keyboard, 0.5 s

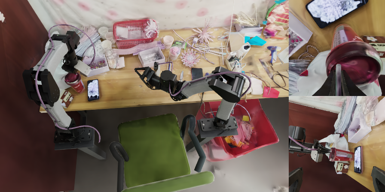R -33 837 524, -83 14 53, 24 96 13, 89. L -389 864 556, -16 99 -1, -33 -7 -94, 6. Camera 1040, -1 91 42, 100 1 0

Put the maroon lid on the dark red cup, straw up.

L> d1 w2 x6
